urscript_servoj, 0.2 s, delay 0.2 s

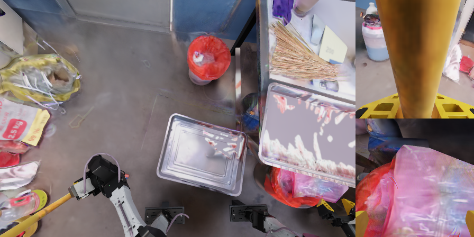R joints -97 94 82 -87 -56 -101, 105 -512 413, 84 -2 -54, -2 -100 1, 94. L joints 42 93 57 -5 -70 -46, 171 593 391, -43 88 -22, 88 46 13, 22. Camera 306 201 1170, 22 -5 -97, -1 -100 5
servoj([-1.6921, 1.6379, 1.4381, -1.5148, -0.9825, -1.7542]) # right
rq_move(0) # right
servoj([0.7268, 1.6228, 1.0033, -0.0820, -1.2159, -0.8014]) # left
rq_move(196) # left

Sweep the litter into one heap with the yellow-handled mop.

servoj([0.7460, 1.6237, 0.9885, -0.0863, -1.2144, -0.7847]) # left
rq_move(255) # left
